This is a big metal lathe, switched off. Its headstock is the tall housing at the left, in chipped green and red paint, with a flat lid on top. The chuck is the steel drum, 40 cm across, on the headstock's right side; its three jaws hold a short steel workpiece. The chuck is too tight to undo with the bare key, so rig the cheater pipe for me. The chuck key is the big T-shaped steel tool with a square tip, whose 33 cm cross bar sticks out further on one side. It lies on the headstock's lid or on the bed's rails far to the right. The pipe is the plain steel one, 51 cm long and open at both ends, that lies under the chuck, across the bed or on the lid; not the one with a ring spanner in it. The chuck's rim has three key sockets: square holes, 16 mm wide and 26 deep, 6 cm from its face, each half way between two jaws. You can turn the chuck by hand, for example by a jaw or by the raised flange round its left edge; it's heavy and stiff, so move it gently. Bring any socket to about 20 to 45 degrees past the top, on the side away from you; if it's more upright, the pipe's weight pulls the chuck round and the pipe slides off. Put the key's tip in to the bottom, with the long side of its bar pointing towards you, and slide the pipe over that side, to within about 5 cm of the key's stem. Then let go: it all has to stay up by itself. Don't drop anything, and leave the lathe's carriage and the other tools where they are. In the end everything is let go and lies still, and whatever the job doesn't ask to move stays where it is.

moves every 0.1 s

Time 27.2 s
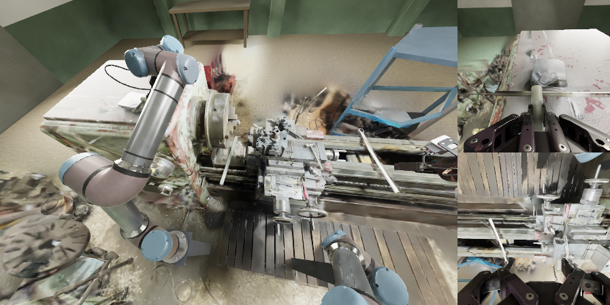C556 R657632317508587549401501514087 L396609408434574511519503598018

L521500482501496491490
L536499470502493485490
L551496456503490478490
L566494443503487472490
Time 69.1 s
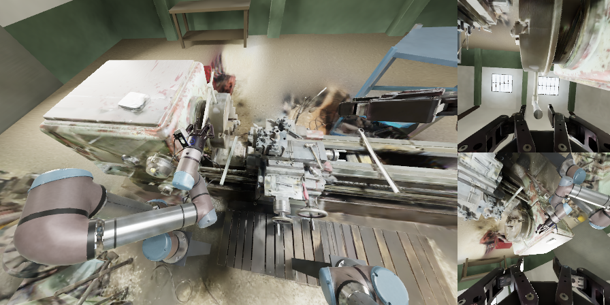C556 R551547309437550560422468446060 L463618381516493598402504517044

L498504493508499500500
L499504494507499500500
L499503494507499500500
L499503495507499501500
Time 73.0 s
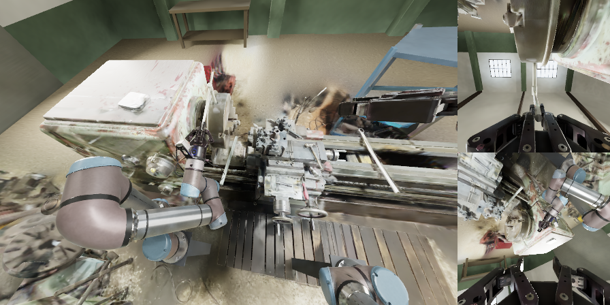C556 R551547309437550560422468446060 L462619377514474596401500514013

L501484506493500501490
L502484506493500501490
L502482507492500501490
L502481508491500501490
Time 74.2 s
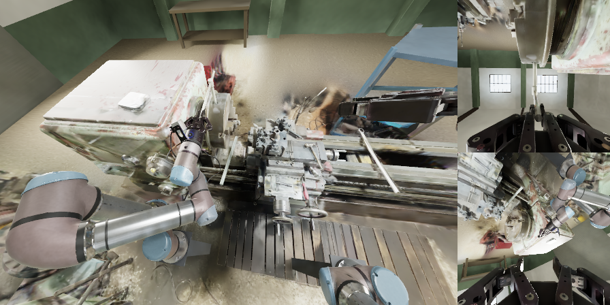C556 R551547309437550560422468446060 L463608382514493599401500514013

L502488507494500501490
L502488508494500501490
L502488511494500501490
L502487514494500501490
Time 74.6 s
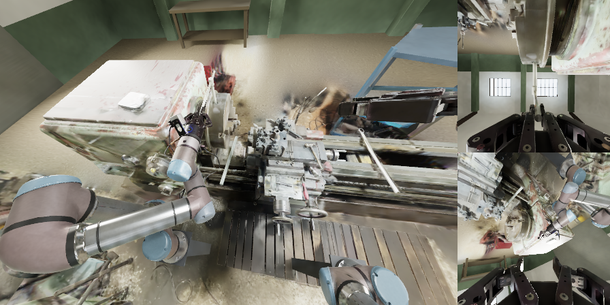C556 R551547309437550560422468446060 L463605384514499599401500514013

L503487517493500501490
L504489516494500501490
L504489517494500501490
L504489518494500501490
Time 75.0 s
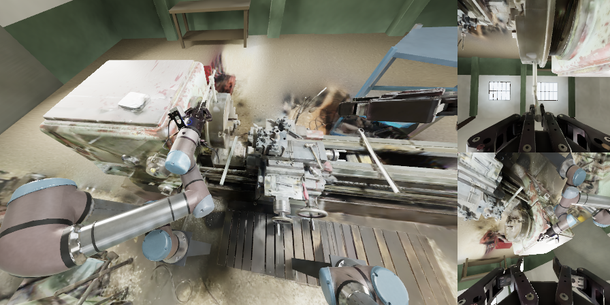C556 R551547309437550560422468446060 L463602388514504599401500514013

L504489519493500501490
L504489521493500501490
L504489521493500501490
L504491519494500501490
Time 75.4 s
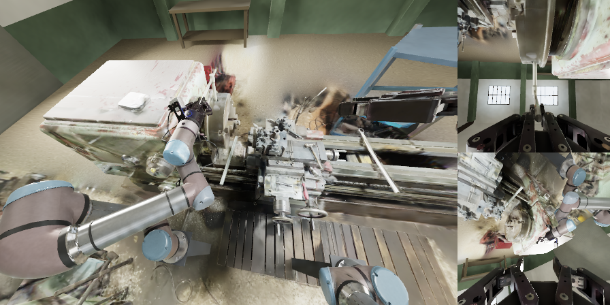C556 R551547309437550560422468446060 L464598393514510598401500514013

L504491519494500501490
L504491520494500501490
L505491521493500502490
L505491522493500502490
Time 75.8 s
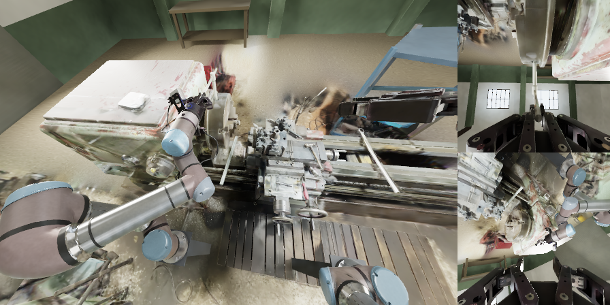C556 R551547309437550560422468446060 L465596397514515598401500514013

L505491522493500502490
L505491522492500501490
L505492522492500501490
L504494518494500501490
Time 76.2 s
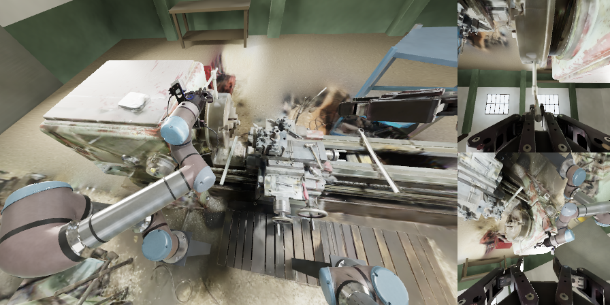C556 R551547309437550560422468446060 L465593402514521597401500514013

L504494518494500501490
L504495519494500501490
L505494520494500501490
L505494522493500501490
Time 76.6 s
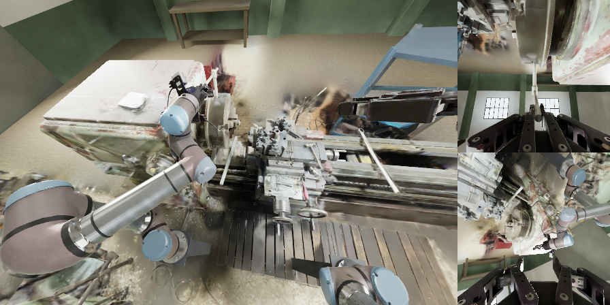C556 R551547309437550560422468446060 L466592407514525596401500514013

L505494523493500501490
L505494524493501501490
L505494524493501502490
L504496519494501501490
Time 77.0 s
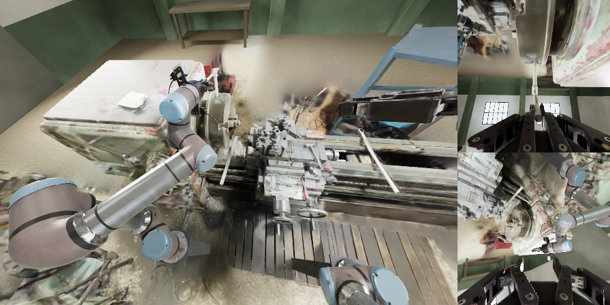C556 R551547309437550560422468446060 L467590411514530594401500514013

L504497519494500501490
L505497519494500501490
L505497521494500501490
L505497523493500501490
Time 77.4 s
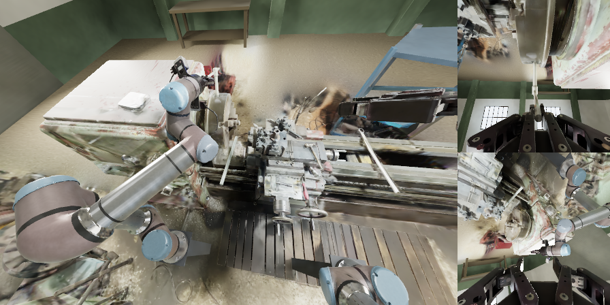C556 R551547309437550560422468446060 L467588417514535593401500515013

L505497524493500502490
L505497524493500502490
L505497525493500502490
L505499519494500501490
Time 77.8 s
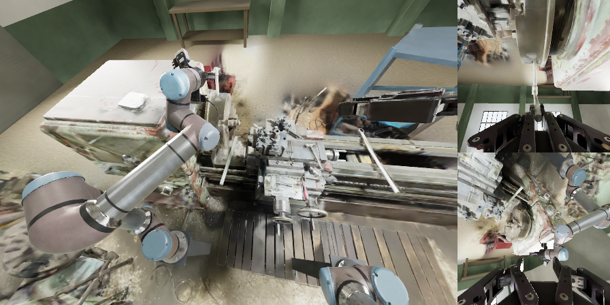C556 R551547309437550560422468446060 L468587422513540591401500515013

L505499519494500501490
L505500520494500501490
L505500522493500501490
L505500524493500501490
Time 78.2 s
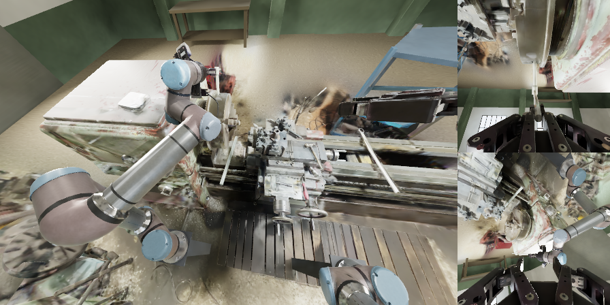C556 R551547309437550560422468446060 L469586426513544589401500514013

L505500525493500501490
L505500525493500501490
L505500525493500501490
L505501519494500501490
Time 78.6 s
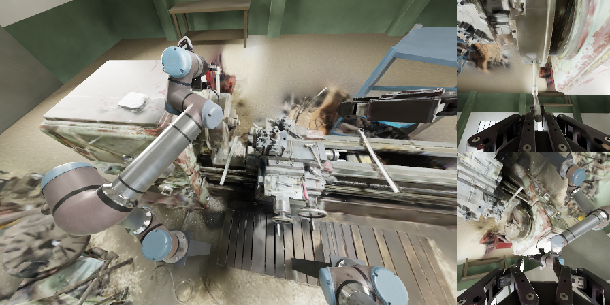C556 R551547309437550560422468446060 L470585432513550586401500514013

L505501520494500501490
L505502520494500501490
L505502522493500501490
L505503524493500502490
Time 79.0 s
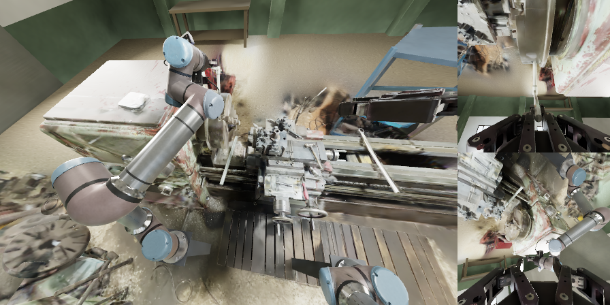C556 R551547309437550560422468446060 L470585437512554583401500514013

L505503525493500502490
L505503525493501502490
L505503525492501501490
L505504525492501501490
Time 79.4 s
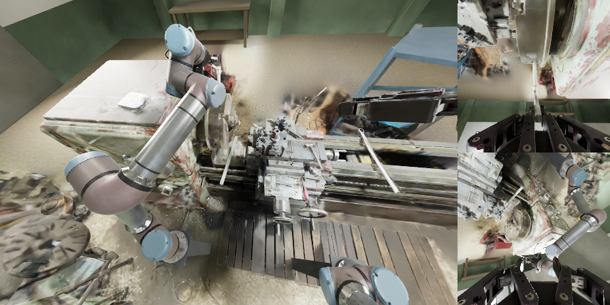C556 R551547309437550560422468446060 L471585442512558580401500514013

L505504525492500501490
L506505525492500501490
L506505525493500502490
L505505522494500501490
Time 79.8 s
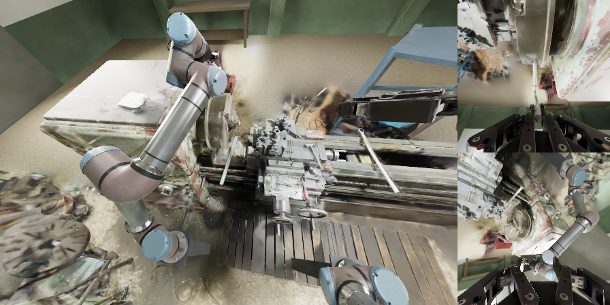C556 R551547309437550560422468446060 L472585448511563577401500515013

L504505516495500501532
L503504511497500501532
L502504506498500501532
L502504504499500500532
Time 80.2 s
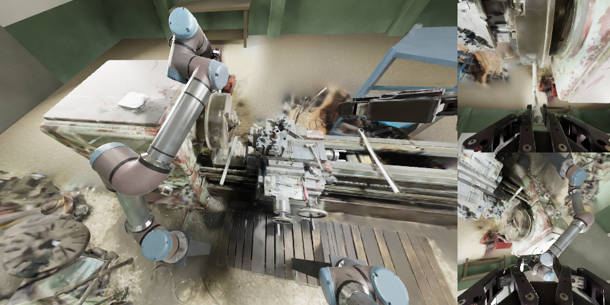C556 R551547309437550560422468446060 L472586451511566575401500514031

L502502502499500500521
L502502501500500500506
L502502501
L502501501
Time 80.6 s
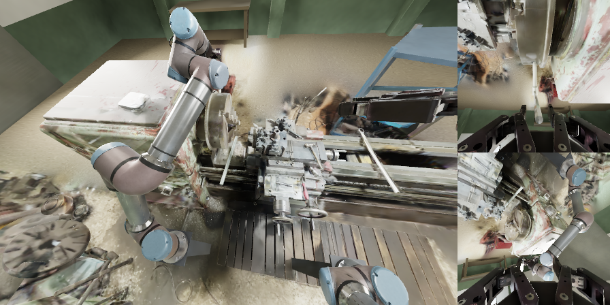C556 R551547309437550560422468446060 L473586452511566574401500514044

L501501500
hold
hold
hold
hold
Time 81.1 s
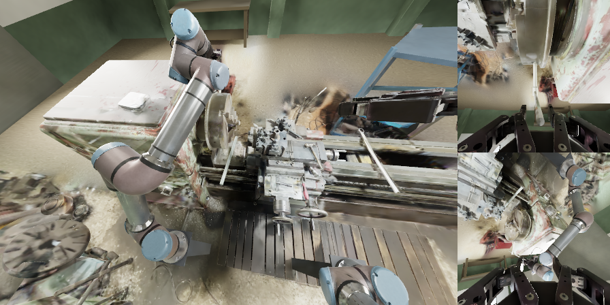C556 R551547309437550560422468446060 L473587452511566574401500514044

L499494495500500500505
L498490490500500500505
L497486486500500500505
L497484483500500500513
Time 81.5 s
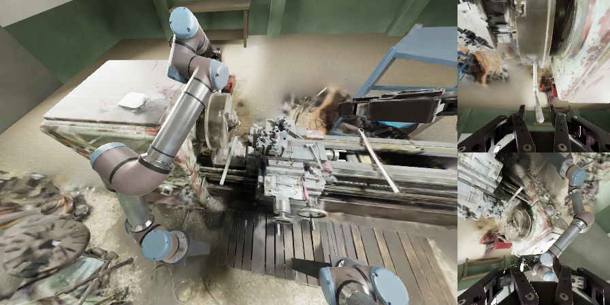C556 R551547309437550560422468446060 L473585450511566575401500514049

L497483482500500500509
L497483482500500500508
L497483481500500500508
L496483481
